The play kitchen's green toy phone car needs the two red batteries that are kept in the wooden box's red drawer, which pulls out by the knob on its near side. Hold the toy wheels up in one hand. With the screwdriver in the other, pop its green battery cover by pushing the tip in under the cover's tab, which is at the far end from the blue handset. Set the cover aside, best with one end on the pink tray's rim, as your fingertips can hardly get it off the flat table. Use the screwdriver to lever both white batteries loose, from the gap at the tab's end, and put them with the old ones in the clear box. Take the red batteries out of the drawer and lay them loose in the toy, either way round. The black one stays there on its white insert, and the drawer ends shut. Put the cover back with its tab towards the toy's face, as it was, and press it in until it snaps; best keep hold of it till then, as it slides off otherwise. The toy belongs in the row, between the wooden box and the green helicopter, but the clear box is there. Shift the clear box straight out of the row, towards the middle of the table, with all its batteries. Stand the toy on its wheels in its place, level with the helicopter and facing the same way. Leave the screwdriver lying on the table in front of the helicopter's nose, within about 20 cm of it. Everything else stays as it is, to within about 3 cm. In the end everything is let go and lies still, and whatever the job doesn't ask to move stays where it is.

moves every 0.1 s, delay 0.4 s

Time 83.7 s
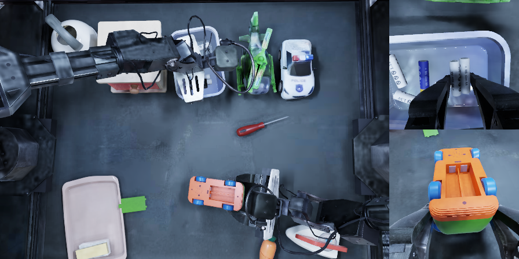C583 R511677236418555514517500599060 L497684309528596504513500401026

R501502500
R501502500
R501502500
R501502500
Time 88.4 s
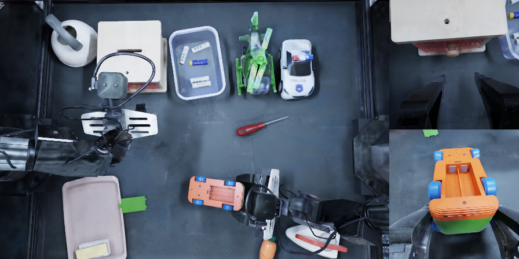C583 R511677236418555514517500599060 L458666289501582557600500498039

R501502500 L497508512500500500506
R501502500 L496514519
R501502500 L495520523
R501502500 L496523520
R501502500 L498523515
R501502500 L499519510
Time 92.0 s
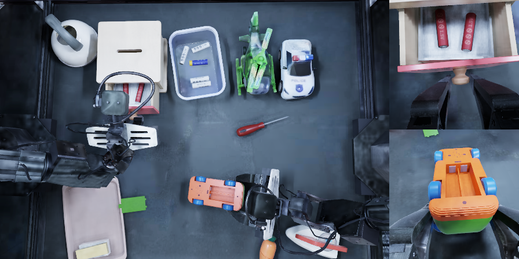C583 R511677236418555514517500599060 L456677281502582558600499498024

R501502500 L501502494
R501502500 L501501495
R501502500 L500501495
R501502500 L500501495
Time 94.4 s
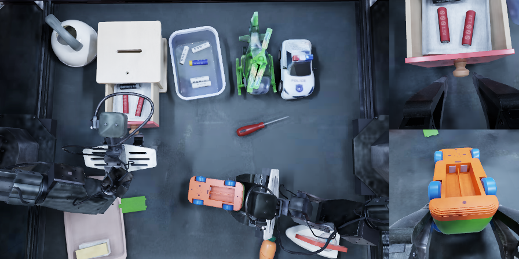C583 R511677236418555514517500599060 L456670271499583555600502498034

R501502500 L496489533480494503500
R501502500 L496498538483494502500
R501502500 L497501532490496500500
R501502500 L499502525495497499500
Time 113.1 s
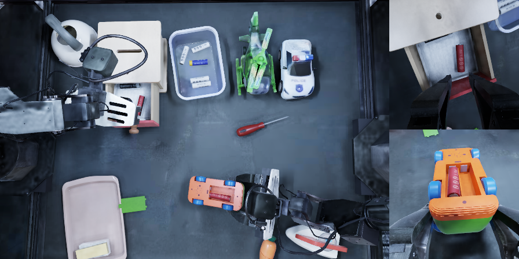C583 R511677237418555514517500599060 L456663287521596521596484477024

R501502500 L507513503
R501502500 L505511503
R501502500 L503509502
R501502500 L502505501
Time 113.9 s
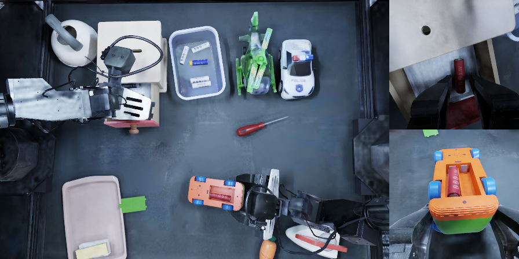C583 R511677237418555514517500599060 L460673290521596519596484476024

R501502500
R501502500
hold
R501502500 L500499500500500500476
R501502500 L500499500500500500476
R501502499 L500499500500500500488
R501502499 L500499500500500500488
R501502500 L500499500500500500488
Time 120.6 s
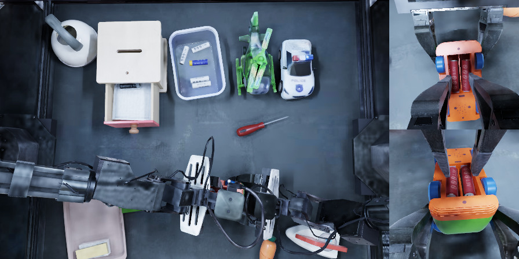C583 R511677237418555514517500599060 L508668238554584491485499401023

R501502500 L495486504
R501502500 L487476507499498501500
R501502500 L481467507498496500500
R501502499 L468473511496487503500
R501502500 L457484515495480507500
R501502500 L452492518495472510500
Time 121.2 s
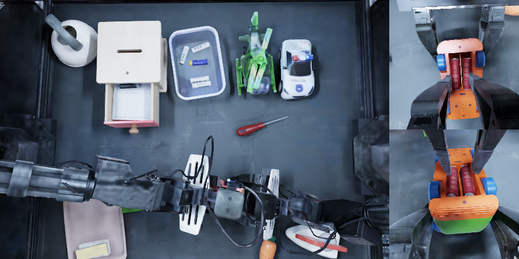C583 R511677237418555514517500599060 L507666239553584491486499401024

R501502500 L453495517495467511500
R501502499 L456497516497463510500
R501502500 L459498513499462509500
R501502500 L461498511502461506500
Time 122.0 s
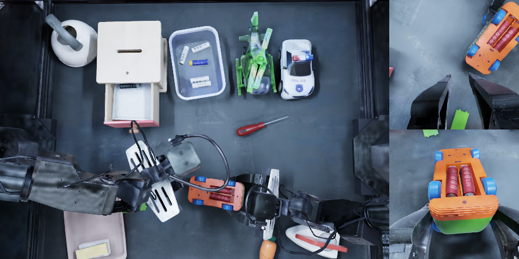C583 R511677237418555514517500599060 L481660251535593515560490421024

R501502500 L458505522517465496500
R501502500 L463514526519471499500
R501502500 L468522530519476503500
R501502500 L474526530516484505500
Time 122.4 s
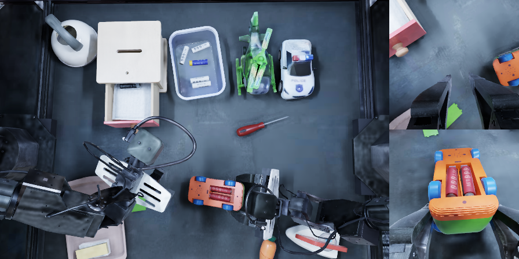C583 R511677237418555514517500599060 L468660256520589541595493468024

R501502500 L478525528512490505500
R501502500 L484518528507495504500
R501502500 L489512531504498504500
R501502500 L492506533503499503500
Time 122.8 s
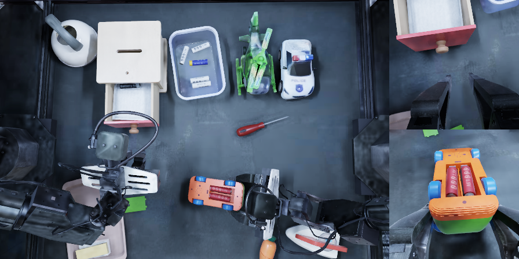C583 R511677237418555514517500599060 L460666264507581559600496494024

R501502500 L493503534502500503500
R501502500 L494501537502501502500
R501502500 L494500541
R501502500 L494499544
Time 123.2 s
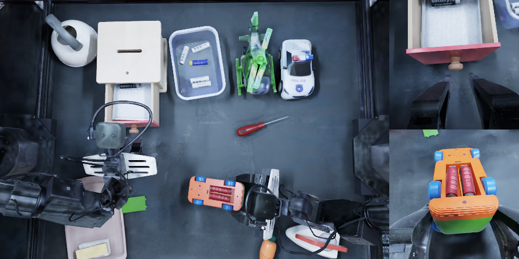C583 R511677237418555514517500599060 L457671273502578563600498499024

R501502499 L494499545
R501502500 L494499539
R501502500 L495499532
R501502500 L495499523
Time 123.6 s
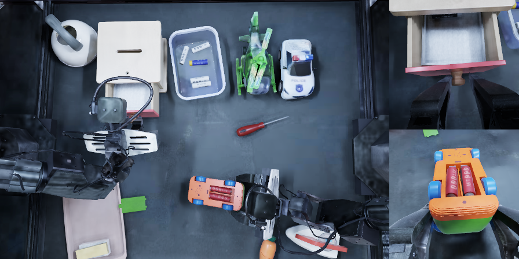C583 R511677237418555514517500599060 L457671286502578563600498499024

R501502499 L495499517
R501502499 L494499513
R501502500 L494499511
R501502500 L494499507
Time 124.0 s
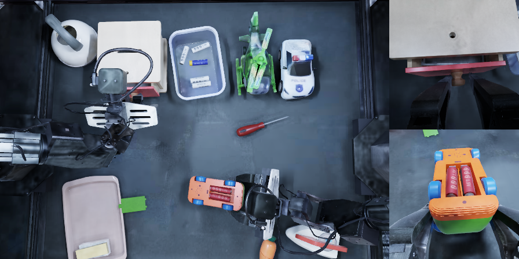C583 R511677237418555514517500599060 L457671298502577563600498499024

R501502500 L494499505
R501502500 L494499502
R501502500 L495499502
R501502500 L495499502
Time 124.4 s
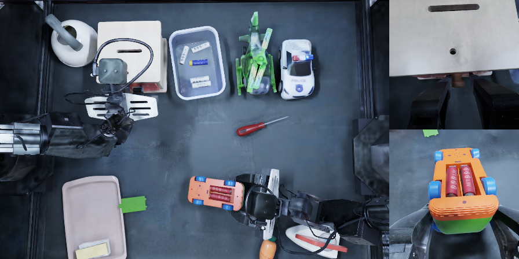C583 R511677237418555514517500599060 L457671301502577563600498499024

R501502500 L494499502
R501502500 L495499501
R501502499 L497499501
R501502500 L498500501
R501502500
R501502500
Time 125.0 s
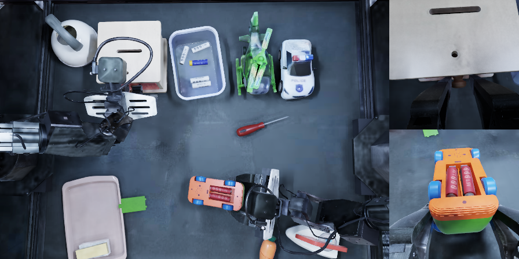C583 R511677237418555514517500599060 L456671302502577564600499498024

R501502500 L499497492500499501524
R501502500 L500492484500499500524
R501502500 L501488469498503501513
R501502500 L505485457496508502500
R501502500 L506488446492515505500
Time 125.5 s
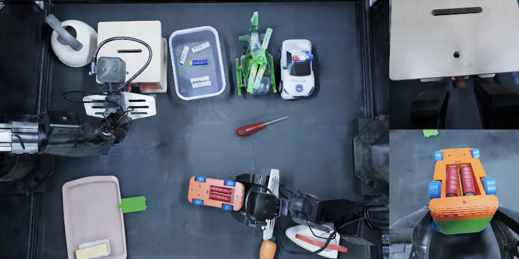C583 R511677237418555514517500599060 L455671302501577564600500499034

R501502500 L506491440489520508500
R501502499 L507495441485526510500
R501502500 L506498445483529512500
R501502500 L507498449481531513500
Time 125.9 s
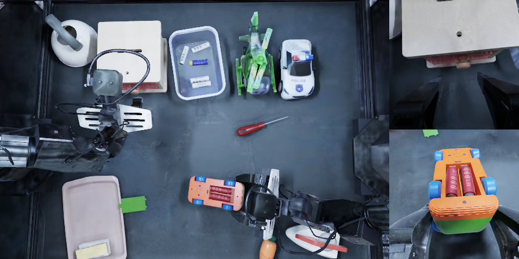C583 R511677237418555514517500599060 L454667290502579561599505491047

R501502500 L507499451480532513500
R501502500 L507499452480532513500
R501502500 L508498453480532513500
R501502500 L507498452480532513500
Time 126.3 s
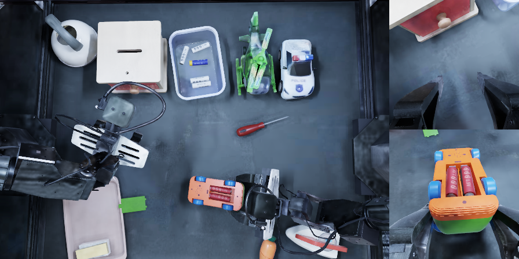C583 R511677237418555514517500599060 L454666272505589544588517455047

R501502500 L506499451480531514500
R501502500 L505500446481529514500
R501502499 L505500442482528513500
R501502500 L506501441486523510500
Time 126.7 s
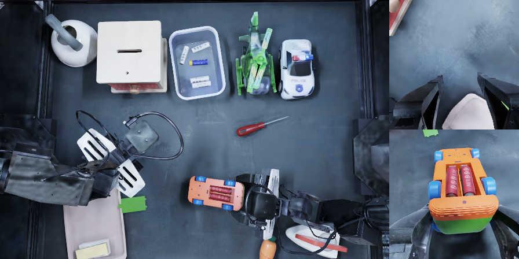C583 R511677237418555514517500599060 L454665256500598518552516416047

R501502500 L505501443488518508500
R501502500 L503511455492512505500
R501502500 L501519467494508503500
R501502500 L501523480496504501500
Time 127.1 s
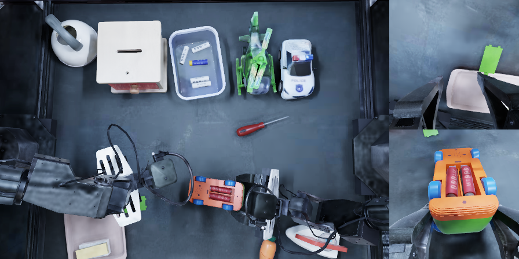C583 R511677237418555514517500599060 L455665242489599503523506403047

R501502500 L501521487
R501502500 L499515492
R501502499 L500508493
R501502500 L500505493
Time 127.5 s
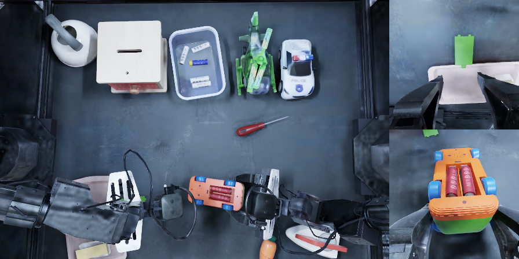C583 R511677237418555514517500599060 L454670231483599498512500401047

R501502500 L500504493
R501502499 L500504493
R501502499 L500503493
R501502500 L500502494
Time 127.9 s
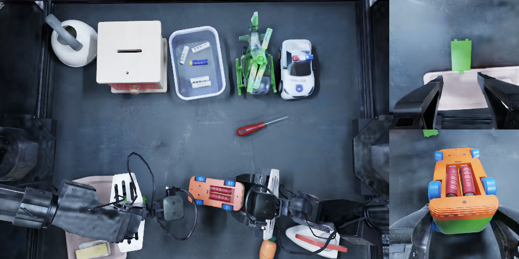C583 R511677237418555514517500599060 L454673231483599498512500401047

R501502500 L501501497
R501502500
R501502500
R501502499
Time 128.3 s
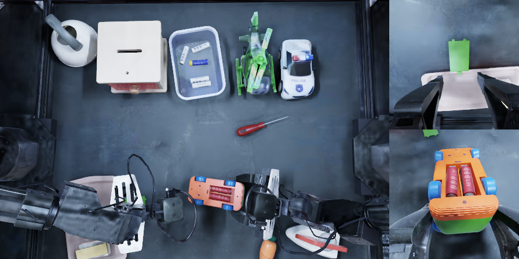C583 R511677237418555514517500599060 L454673229483599497511499401047

R501502500
R501502500 L500508499500501500500
R501502500 L498516499500502501500
R501502500 L496522499
R501502500 L493524499
R501502500 L493522500
R501502500 L494519501
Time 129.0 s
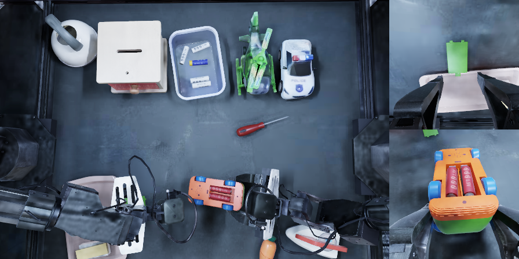C583 R511677237418555514517500599060 L455676229483599497510499401047

R501502500 L494515501
R501502500 L495511501
R501502500 L495507501
R501502500 L497503501
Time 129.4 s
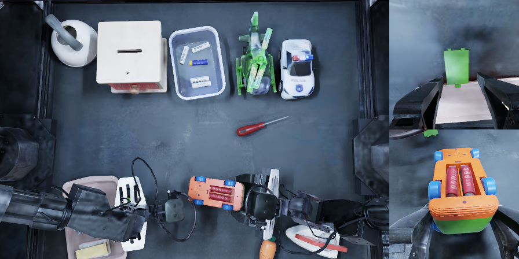C583 R511677237418555514517500599060 L453683228483598497509499400047

R501502500 L496502501
R501502500 L496501501
R501502500 L497501501
R501502499 L496501502
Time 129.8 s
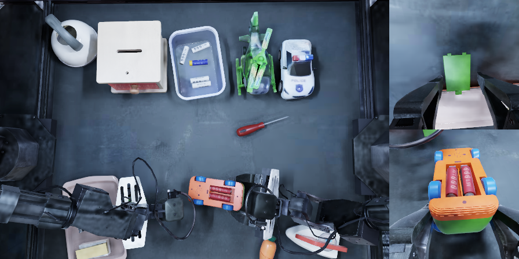C583 R511677237418555514517500599060 L453686228483599497510499400047

R501502500 L497501501
R501502499 L498501501
R501502500
R501502500
R501502500
R501502500
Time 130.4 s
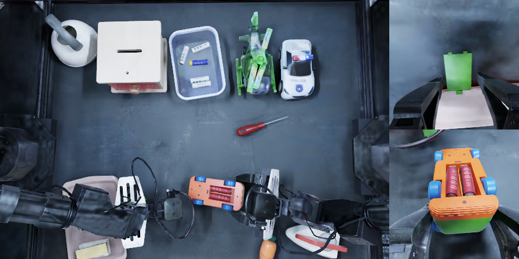C583 R511677237418555514517500599060 L452686229482598498509499400047

R501502499 L501499500
R501502500
R501502500
R501502500
R501502500
R501502500
R501502500
R501502500
R501502500
R501502500
R501502500 L501499500
R501502500 L501498500
R501502500 L501498500
R501502500 L501498499
R501502500 L502498499
R501502500 L502498500
R501502500 L502498500
R501502499 L501499499
R501502499 L501499499
R501502500
R501502500
R501502500
R501502499
R501502500
R501502500
R501502500 L500500500500500500482
R501502500 L500500500500500500482
R501502500 L500500500500500500489
R501502499
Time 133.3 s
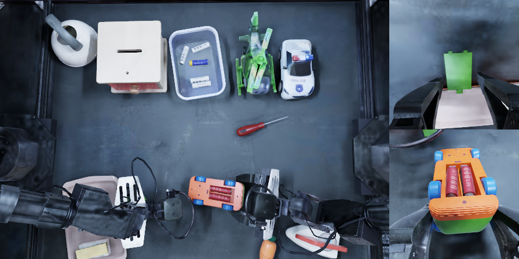C583 R511677237418555514517500599060 L452686228482598498509499400047

R501502500
R501502500
R501502500 L499501500500500500506
R501502500
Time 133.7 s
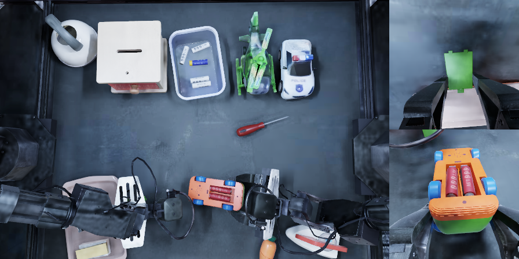C583 R511677237418555514517500599060 L452686228482598497509499400033

R501502500
R501502500
R501502500
R501502499
R501502499
R501502500
R501502500 L499500500500500500514
R501502500 L499500500500500500508
R501502500
R501502500
R501502500
R501502500
R501502500
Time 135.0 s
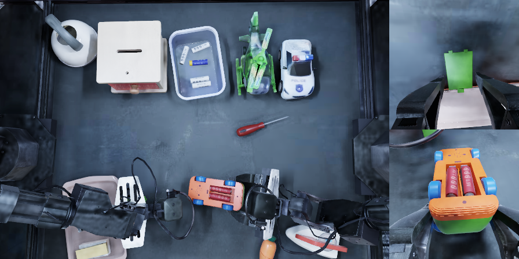C583 R511677237418555514517500599060 L452686228483598497509499400041

R501502500
R501502500 L500501500
R501502500
R501502500
R501502500
R501502500
R501502500
R501502500
R501502500
R501502500
R501502500
R501502500
R501502499 L500500500500500500488
R501502500 L500500500500500500488
R501502500 L500500500500500500493
R501502500
R501502500
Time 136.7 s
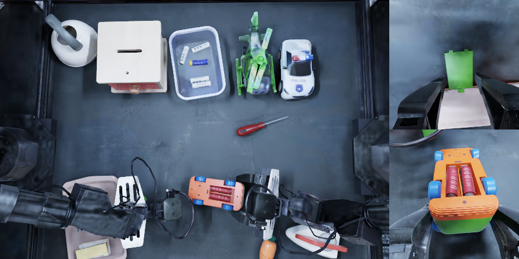C583 R511677237418555514517500599060 L452686228483598497509499400036

R501502499
R501502500 L500500500500500500506
R501502500
R501502500
R501502500
R501502500
R501502500
R501502499
R501502500
R501502500 L500500500500500500514
R501502500 L500500500500500500508
R501502500
R501502500
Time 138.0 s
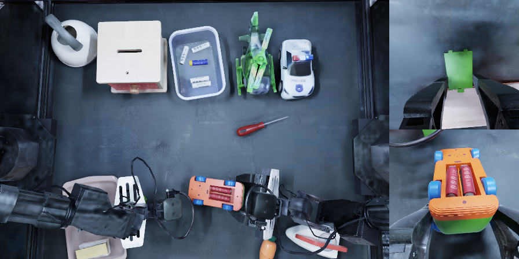C583 R511677237418555514517500599060 L452686228483598497509499400033

R501502500
R501502500
R501502500
R501502499
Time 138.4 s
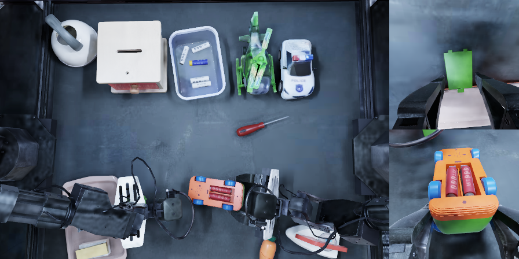C583 R511677237418555514517500599060 L452686228483598497509499400041

R501502500 L500501500
R501502500
R501502500
R501502500
R501502500
R501502499
R501502500
R501502499
R501502500
R501502500 L500500500500500500488
R501502500 L500500500500500500488
R501502500 L500500500500500500493
R501502500
R501502499
R501502500
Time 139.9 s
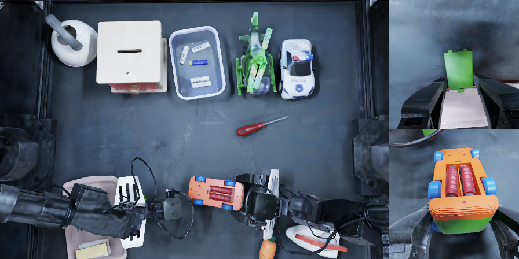C583 R511677237418555514517500599060 L452686228483598497509499400034

R501502499 L499501500500500501506
R501502500
R501502500
R501502499
R501502499
R501502500
R501502500
R501502499
R501502500 L500493500
R501502500 L501487500
R501502500 L505473500500501498500
R501502500 L511459499500501495500
R501502500 L526456503499502490500
R501502499 L538460505499503487500
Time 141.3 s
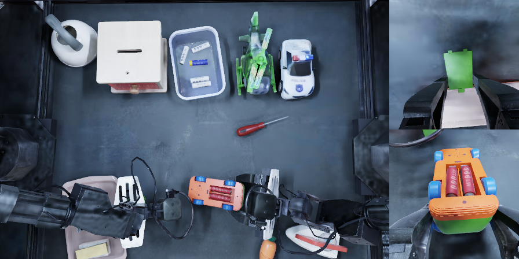C583 R511677237418555514517500599060 L451685229480598498509500400033

R501502500 L551466509498506481500
R501502500 L559468512498507475500
R501502500 L563468513497508471500
R501502499 L564468513497509469500
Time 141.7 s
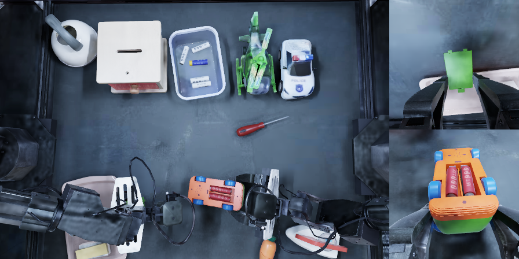C583 R511677237418555514517500599060 L456674229486599498505499400033

R501502500 L564467513498508472500
R501502500 L565466513498507475500
R501502500 L561477510498505481500
R501502499 L556490508499502486500
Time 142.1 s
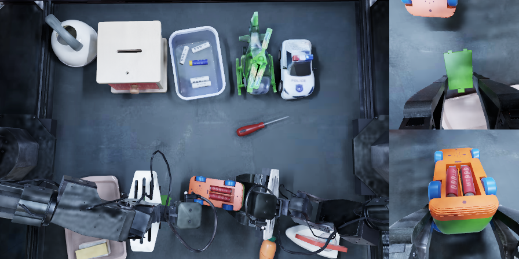C583 R511677237418555514517500599060 L475667233514599496493497400033

R501502500 L545503503499501492500
R501502500 L536511501499500495500
R501502500 L526510500499500496500
R501502500 L521507500499499497500
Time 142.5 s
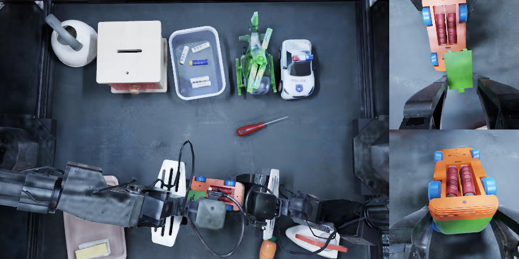C583 R511677237418555514517500599060 L494661237534594493485498401033

R501502500 L515499501499499497500
R501502499 L511494500500499497500
R501502500 L509491501499499497500
R501502500 L508491501499499497500
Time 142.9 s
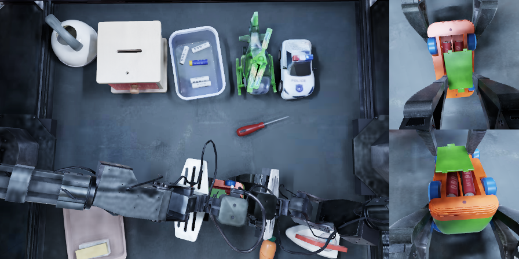C583 R511677237418555514517500599060 L502668237536593493484498401033

R501502500 L507491501499499497500
R501502500 L506492501500499497500
R501502500 L505493501
R501502500 L504493501
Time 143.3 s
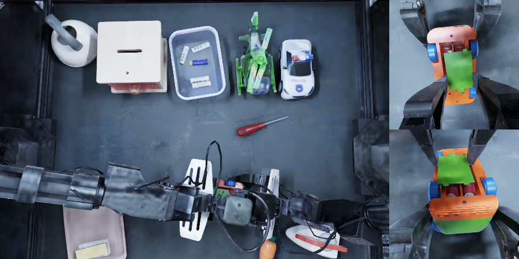C583 R511677237418555514517500599060 L504668237536593493484498401033

R501502500 L502495500
R501502500 L502495500
R501502500 L501496501
R501502500 L501497500
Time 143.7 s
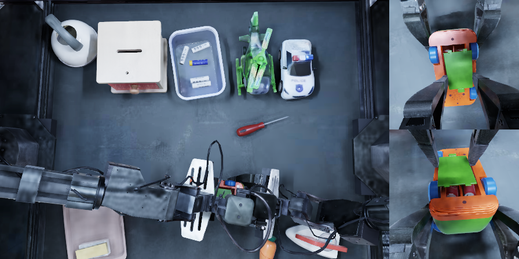C583 R511677237418555514517500599060 L505668237537592493485498401033

R501502500 L501497500
R501502500 L500497500
R501502500 L500498500
R501502500
R501502500
R501502500
